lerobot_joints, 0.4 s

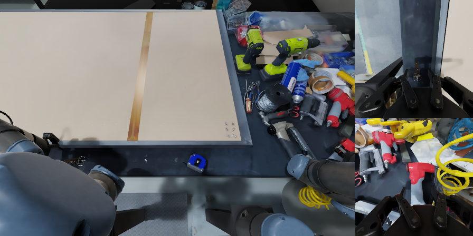R joints -124 -102 -150 18 76 18, 253 -712 24, 33 -52 -79, -84 -54 1, 74. L joints -31 -72 -146 -52 90 -32, 256 474 30, 0 0 -100, 100 0 0, 60. Camera 88 -11 692, 46 -1 -89, 0 -100 1
{"right_j1.pos": -123.5, "right_j2.pos": -101.7, "right_j3.pos": -150.4, "right_j4.pos": 17.7, "right_j5.pos": 75.8, "right_j6.pos": 17.8, "right_grip.pos": 84, "left_j1.pos": -30.9, "left_j2.pos": -71.6, "left_j3.pos": -146.2, "left_j4.pos": -51.9, "left_j5.pos": 90.3, "left_j6.pos": -31.7, "left_grip.pos": 68}

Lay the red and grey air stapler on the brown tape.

{"right_j1.pos": -124.7, "right_j2.pos": -107.8, "right_j3.pos": -148.4, "right_j4.pos": 22.1, "right_j5.pos": 76.4, "right_j6.pos": 16.9, "right_grip.pos": 85, "left_j1.pos": -30.9, "left_j2.pos": -71.6, "left_j3.pos": -146.2, "left_j4.pos": -51.9, "left_j5.pos": 90.3, "left_j6.pos": -31.7, "left_grip.pos": 69}
